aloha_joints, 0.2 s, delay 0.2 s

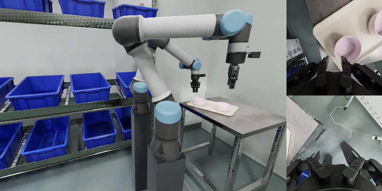R joints -204 -118 117 -90 -90 18, 327 -249 304, 1 0 -100, -67 -74 -1, 85. L joints -180 -72 103 -121 -101 4, 563 335 120, -1 -20 -98, -6 -98 20, 36. Camera -254 -767 445, 25 93 -28, 97 -26 0
[-3.141, -1.252, 1.806, -2.112, -1.768, 0.065, 0.42, -3.563, -2.054, 2.037, -1.568, -1.566, 0.308, 1.00]

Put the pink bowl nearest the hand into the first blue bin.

[-3.156, -1.170, 1.857, -2.249, -1.777, 0.041, 0.42, -3.563, -2.054, 2.037, -1.568, -1.566, 0.308, 1.00]
